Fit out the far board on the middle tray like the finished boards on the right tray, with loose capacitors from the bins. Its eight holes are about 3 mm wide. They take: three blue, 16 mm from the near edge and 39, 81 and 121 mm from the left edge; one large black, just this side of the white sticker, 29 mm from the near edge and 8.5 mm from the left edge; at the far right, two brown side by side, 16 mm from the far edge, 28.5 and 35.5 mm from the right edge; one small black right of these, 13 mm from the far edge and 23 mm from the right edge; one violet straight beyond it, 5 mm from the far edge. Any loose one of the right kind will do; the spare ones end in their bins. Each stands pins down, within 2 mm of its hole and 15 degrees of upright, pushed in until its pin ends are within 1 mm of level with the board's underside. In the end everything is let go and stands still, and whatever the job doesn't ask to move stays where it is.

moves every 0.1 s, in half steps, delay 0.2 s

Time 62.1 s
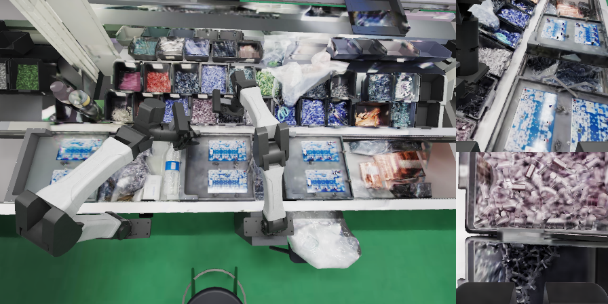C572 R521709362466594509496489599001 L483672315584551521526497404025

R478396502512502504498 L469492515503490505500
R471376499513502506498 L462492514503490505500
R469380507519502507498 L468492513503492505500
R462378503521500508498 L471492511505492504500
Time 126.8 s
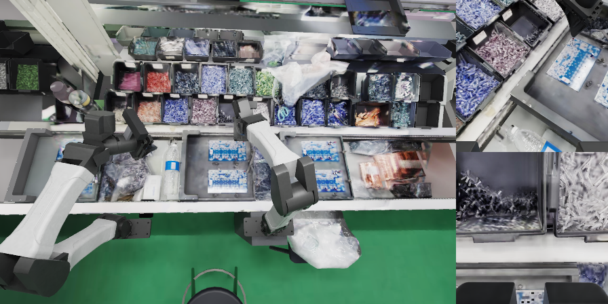C572 R529702329501593537600499501001 L446672309561565545558501419025

R501504497
hold
hold
R499502498501504502498
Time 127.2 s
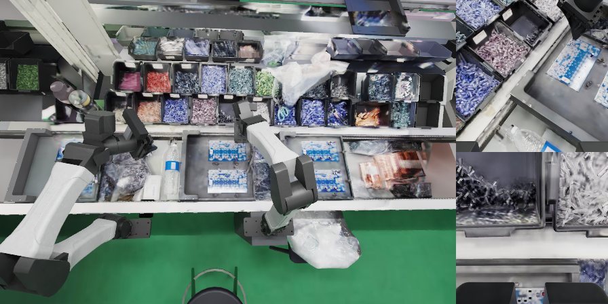C572 R530705328501594535600499501001 L446672309561565545558501419025

R497504499500508504498
R498506497499508503498
R497506499499508503498
R498506501499506503498
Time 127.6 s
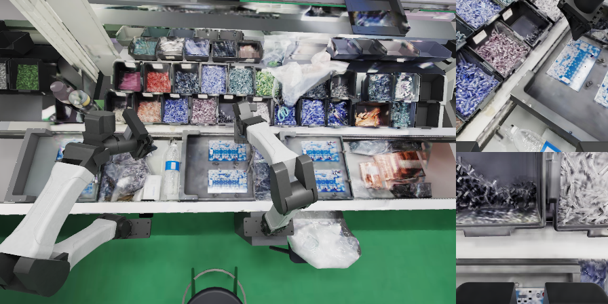C572 R529705328501594535600499501001 L446672309561565545559501419025

R498508501
R499508498
R499508498
R499508498
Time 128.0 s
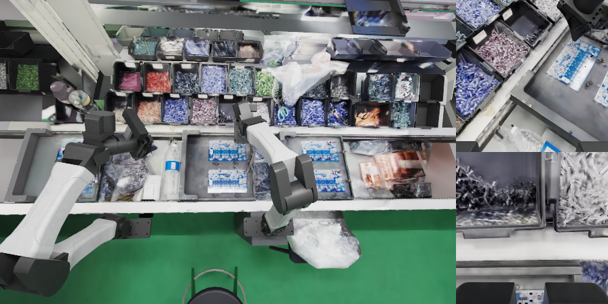C572 R529706328500593535600500500001 L446672309561565545559501419025

R499506498
R499506498
R499506498
R500504500
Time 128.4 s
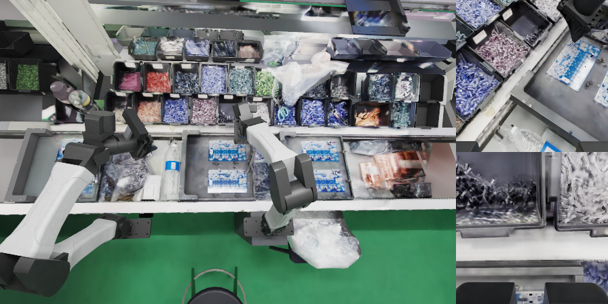C572 R529707328500594535600500500001 L446672309561565545559501419025

R499506498
R499506498
R499506498
R499504498
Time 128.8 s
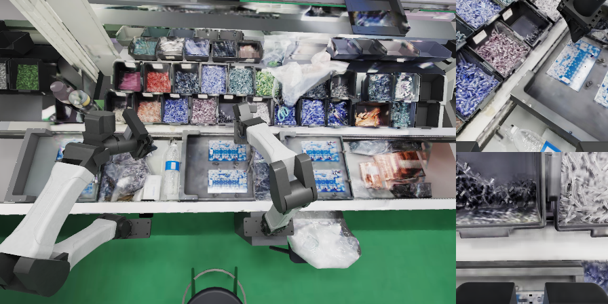C572 R529707328500594535600500500001 L446672309561565545559501419025

R499504498
hold
hold
hold
hold
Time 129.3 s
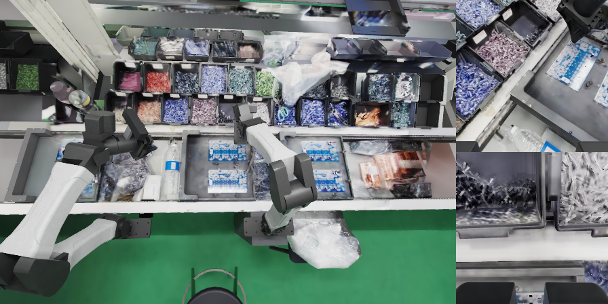C572 R529708328500594535600500500001 L446672309561565545559501419025

hold
L501494509500498500490
L502490515501496502490
L505470539499488506500
